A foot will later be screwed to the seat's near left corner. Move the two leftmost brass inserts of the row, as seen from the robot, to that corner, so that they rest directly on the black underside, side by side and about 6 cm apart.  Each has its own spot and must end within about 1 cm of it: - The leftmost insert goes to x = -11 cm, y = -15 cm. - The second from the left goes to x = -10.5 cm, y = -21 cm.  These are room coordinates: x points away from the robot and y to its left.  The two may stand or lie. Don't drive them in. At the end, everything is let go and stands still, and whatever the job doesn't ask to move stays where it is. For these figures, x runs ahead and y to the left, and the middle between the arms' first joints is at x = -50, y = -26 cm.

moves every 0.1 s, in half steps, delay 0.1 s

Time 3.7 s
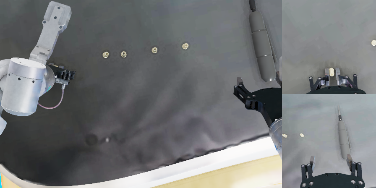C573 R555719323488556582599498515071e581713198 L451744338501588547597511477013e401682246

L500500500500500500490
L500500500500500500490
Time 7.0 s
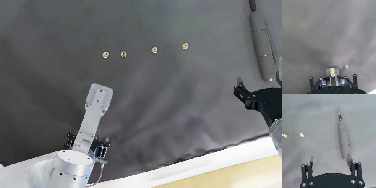C573 R555719323488556582599498515071e581713198 L471754300501588547596511476010e398684241

hold
hold
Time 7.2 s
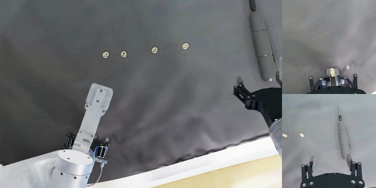C573 R555719323488556582599498515071e581713198 L471754301501588547596511476010e398683241

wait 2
L504500500500498498517
L502500500500500498517
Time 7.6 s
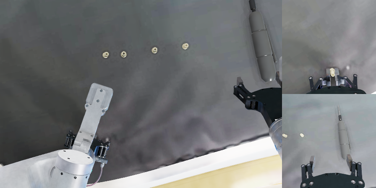C573 R555719323488556582599498515071e581713198 L471754301501588547597511477012e398683241

L500500498500500500514
hold
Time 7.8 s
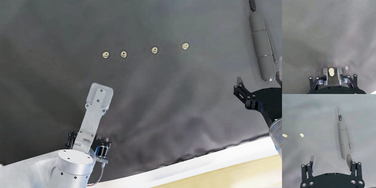C573 R555719323488556582599498515071e581713198 L472754301502588547597511476025e398683241

hold
hold
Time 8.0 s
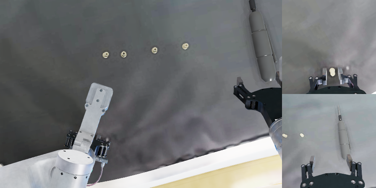C573 R555719323488556582599498515071e581713198 L471754301501588547597511477026e398683241

hold
L502488496
L501474494
L506456515
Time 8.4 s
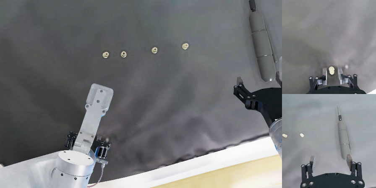C573 R555719323488556582599498515071e581713198 L472753300501588547597511477026e398683242

L508444537
L514450559
